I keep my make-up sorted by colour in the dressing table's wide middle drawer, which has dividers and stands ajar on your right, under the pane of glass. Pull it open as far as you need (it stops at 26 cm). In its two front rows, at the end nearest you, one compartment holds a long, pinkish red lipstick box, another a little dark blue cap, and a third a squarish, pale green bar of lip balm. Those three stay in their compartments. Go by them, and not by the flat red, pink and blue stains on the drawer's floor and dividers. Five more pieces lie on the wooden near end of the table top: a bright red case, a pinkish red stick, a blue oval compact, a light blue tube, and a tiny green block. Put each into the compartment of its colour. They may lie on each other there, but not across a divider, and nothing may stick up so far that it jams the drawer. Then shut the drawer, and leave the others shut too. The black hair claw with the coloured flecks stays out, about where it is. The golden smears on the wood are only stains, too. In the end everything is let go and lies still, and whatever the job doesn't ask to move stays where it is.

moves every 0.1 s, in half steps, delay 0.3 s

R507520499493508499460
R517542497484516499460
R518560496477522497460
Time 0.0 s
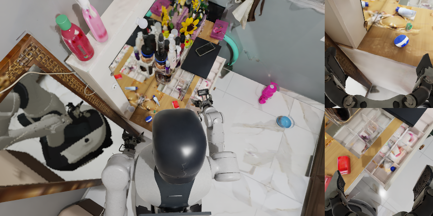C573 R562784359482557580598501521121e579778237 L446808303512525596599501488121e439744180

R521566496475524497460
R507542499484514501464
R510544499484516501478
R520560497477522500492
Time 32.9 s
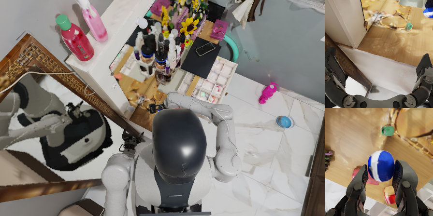C573 R494819342465594497492501600043e581734309 L446808303512525596599501488121e439744180

R544500516499522501490
R552498524500532503490
R545500520500524500490
R544500516499522501490
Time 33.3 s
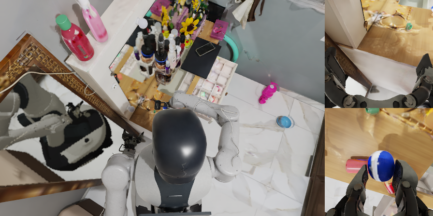C573 R502819346465593503510501600043e589734307 L446808303512525596599501488121e439744180

R552498521500532503490
R544500519501524501490
R542500514501522501490e530514479
R554498520500532503490e535514473
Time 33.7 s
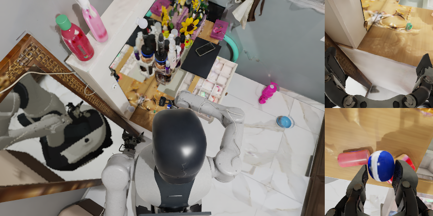C573 R512819351465593509529501596043e596734304 L446808303512525596599501488121e439744180

R572502522499540501490
R572502519500540500490
R571502514501538501490
R571500514500538503490
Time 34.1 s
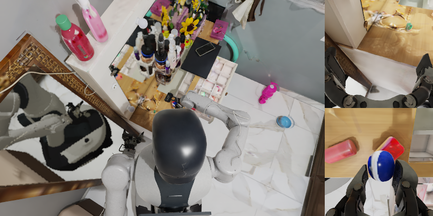C573 R521819354467593516545501589043e602735300 L446808303512525596599501488121e439744180

R572500513500538503490
R571500512501538501490
R572502507501540501490e533510462
R572502505501540501490e530512462
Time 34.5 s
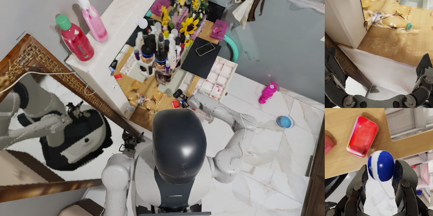C573 R538819358473593526571501570043e611736294 L446808303512525596599501488121e439744180

R572504499500538500490
R572504499500538500490
R572502499501538501490
R575502496501538501490
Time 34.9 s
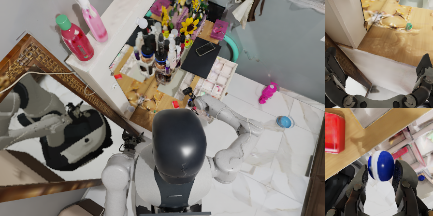C573 R552819360481592533588501547043e617736287 L446808303512525596599501488121e439744180

R574502492503538500490
R575502490503540500490
R574504486500538500490
R576504486500538500490
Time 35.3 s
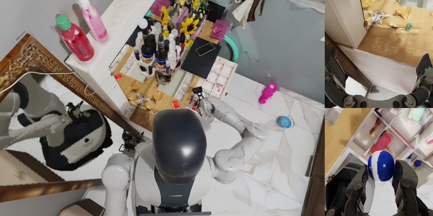C573 R567820359490592538598501521043e623736281 L446808303512525596599501488121e439744180

R571506486501538499490e516508465
R568508483501538499490e513512465
R551522483499538501490
R542534486496538501490
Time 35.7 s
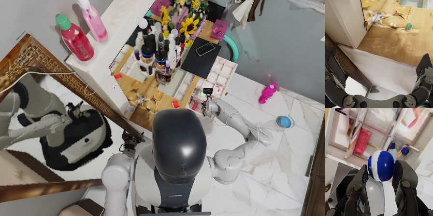C573 R583820357502592540600501493043e627735275 L446808303512525596599501488121e439744180

R524548493494538503490
R508558497493538504490
R499564499493528504490
R497566500496520501490
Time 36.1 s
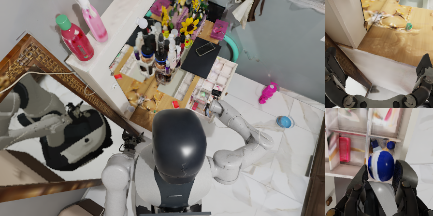C573 R594825354513592536594501465043e627739271 L446808303512525596599501488121e439744180

R496564499497512500490
R494562500
R494552503
R500542503
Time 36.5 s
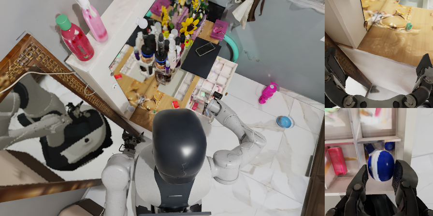C573 R595836353516594530586502449043e622745273 L446808303512525596599501488121e439744180

R500522503500498500514
R499508501500498500507
R497502500500500500506
hold
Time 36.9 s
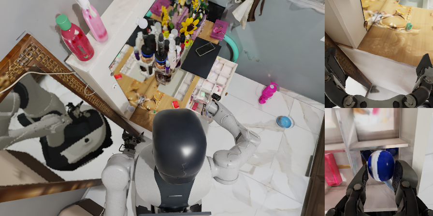C573 R595846354517594529585501448043e617749275 L446808303512525596599501488121e439744180

hold
hold
R499480501
R499460501
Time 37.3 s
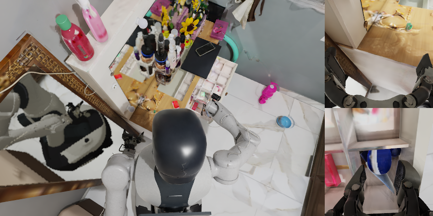C573 R595847354517594529585501448050e617750275 L446808303512525596599501488121e439744180

R501432504508500497500
R504416504511500494500
R508400503514498489500
R520380506517500483500e537344548
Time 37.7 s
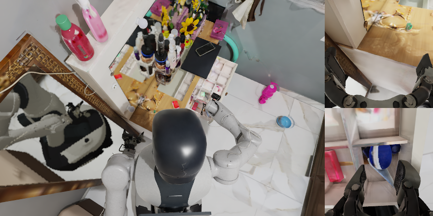C573 R594842354517594530585502448050e619746276 L446808303512525596599501488121e439744180

R525410506513500487500e524394524
R518454504507500493500e511450506
R508488503
hold
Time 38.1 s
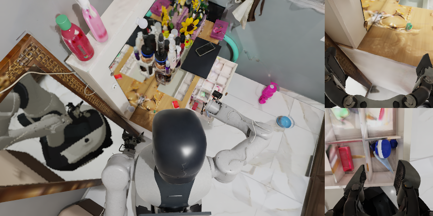C573 R593826354520590537585502448050e625728282 L446808303512525596599501488121e439744180

hold
hold
R470496501501488499519
R439494501501476499519
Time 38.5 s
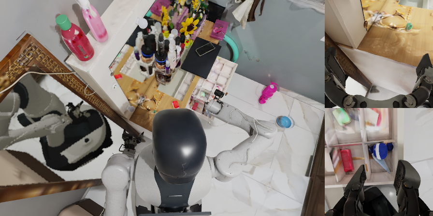C573 R595822354522589539585501448050e626722283 L446808303512525596599501488121e439744180

R442496498500480500513
R443496500500480500500
R436494501500474500500
R429494500501474501500e477480534
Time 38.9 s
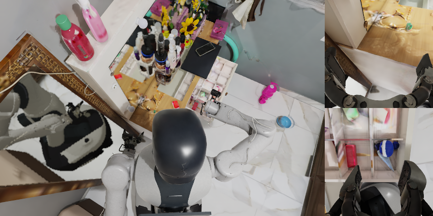C573 R588821355519589542590501456068e625722285 L446808303512525596599501488121e439744180

R431494501503474500500e474480537
R426494502501472499500
R428494501501474499500
R428496501501474499500
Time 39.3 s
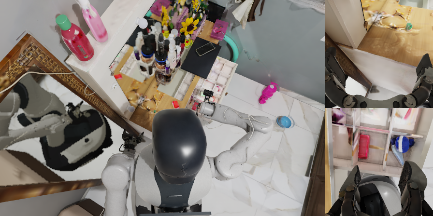C573 R576821355512589545596502471069e622720289 L446808303512525596599501488121e439744180

R424496500500472500500
R429496500501474501500
R431496501503474500500
R426500500501472499500e455480537
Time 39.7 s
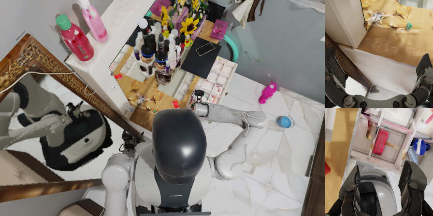C573 R564820355506588547599501487069e617719295 L446808303512525596599501488121e439744180

R429498500500474500500e455478537
R434496504501474499500
R432498503503474500500
R436500501503476500500
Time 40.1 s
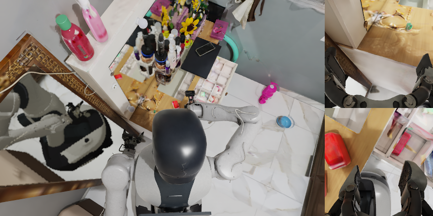C573 R547819355495588548600502508069e609716302 L446808303512525596599501488121e439744180

R460500500501484499500
R467500501501488499500
R467500501500488500500
R467500498500488500500
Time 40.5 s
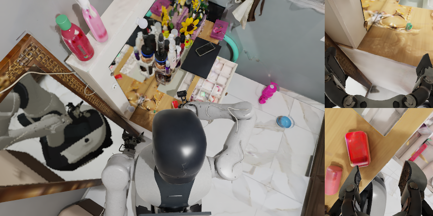C573 R536819355487587548597502523069e602714306 L446808303512525596599501488121e439744180

R476500501500490500500
R480500500500492500500e477486511
R484500501501494499500e479486510
R484498501501494499500
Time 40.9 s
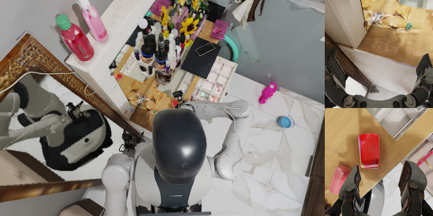C573 R529819356484587547595502531069e598714308 L446808303512525596599501488121e439744180

R484500501500494500500
R487500501500494500500
R487500501501494499500
R492500500
